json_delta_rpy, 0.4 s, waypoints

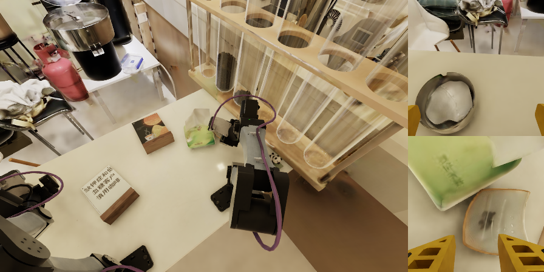R 191 -319 68, 61 0 -80, 51 -77 39, 32. L 394 362 83, 88 17 -44, 15 -99 -8, 92. Camera -123 4 705, 46 -33 -83, -58 -81 0

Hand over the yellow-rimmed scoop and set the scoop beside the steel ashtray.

{"right": {"position": {"x": 22.4, "y": -4.9, "z": -46.3}, "rotation": {"roll": -0.2, "pitch": 0.4, "yaw": -1.9}}, "left": {"position": {"x": 2.0, "y": -2.1, "z": 1.3}, "rotation": {"roll": 0.0, "pitch": -0.3, "yaw": 0.3}, "grip": 1.00}}
